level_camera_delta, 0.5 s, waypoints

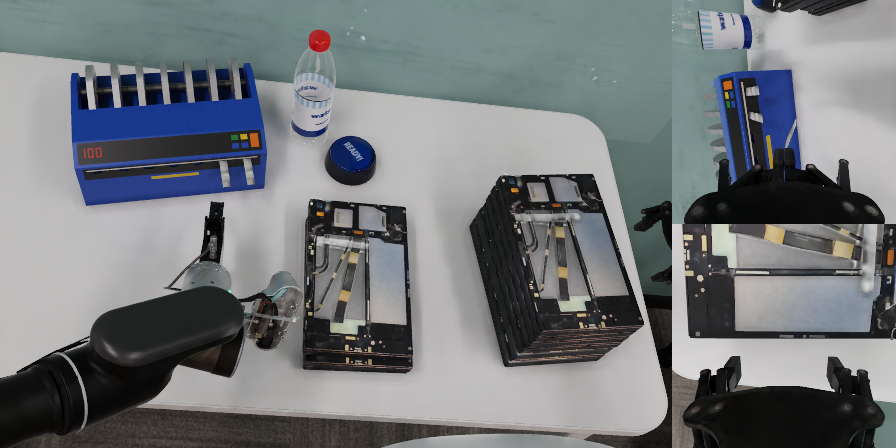R 539 754 465, -21 98 2, -12 -5 99, 70. L -54 830 498, -1 51 86, 0 86 -51, 1. Camera 932, 11 84 53, 99 -13 0

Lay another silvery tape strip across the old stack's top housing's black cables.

R500500500 L522462513497577503499
